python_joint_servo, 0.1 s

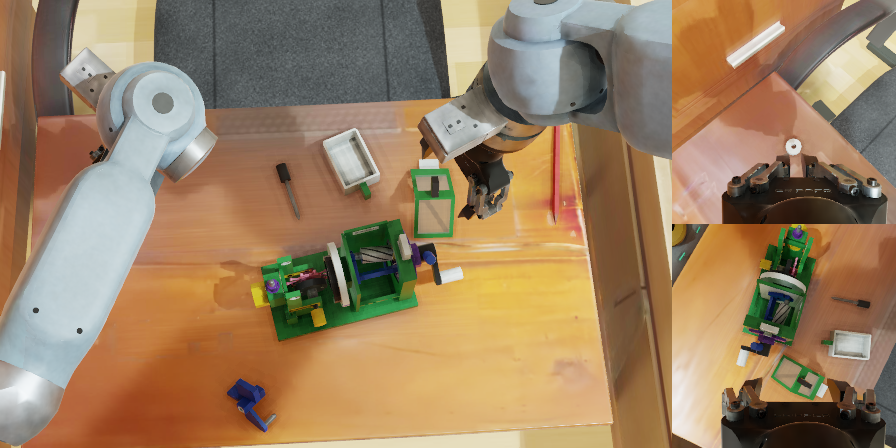R joints 29 50 -89 94 17 -18 -46, 445 -135 156, 2 17 -99, 88 46 9, 72. L joints 33 -77 0 -73 -87 17 -81, 547 230 54, 28 29 -92, 73 -69 0, 14. Camera 102 -2 1099, 31 -2 -95, -5 -100 0
right.servo_j([0.512, 0.864, -1.561, 1.638, 0.288, -0.313, -0.807])
right.gripper.move(0.072)
left.servo_j([0.570, -1.343, 0.002, -1.273, -1.521, 0.291, -1.408])
left.gripper.move(0.014)

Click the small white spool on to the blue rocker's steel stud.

left.servo_j([0.568, -1.345, 0.004, -1.270, -1.521, 0.295, -1.413])
left.gripper.move(0.016)
